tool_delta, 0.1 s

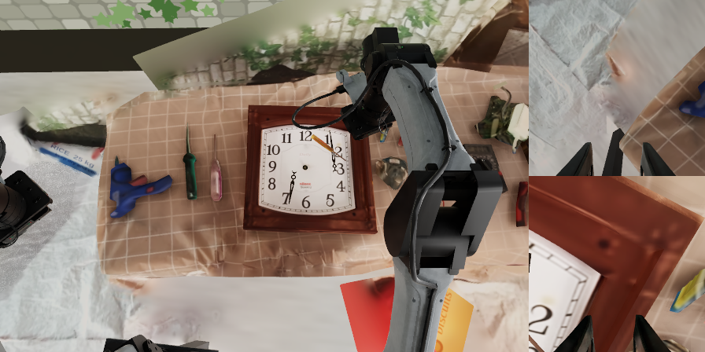R 211 642 377, 4 99 10, 92 -7 38, 27. L -384 533 150, -25 96 10, 65 9 76, 31. Camera 702, 0 92 39, 100 0 0

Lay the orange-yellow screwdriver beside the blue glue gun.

R504468480499498478501 L500500500500500500501
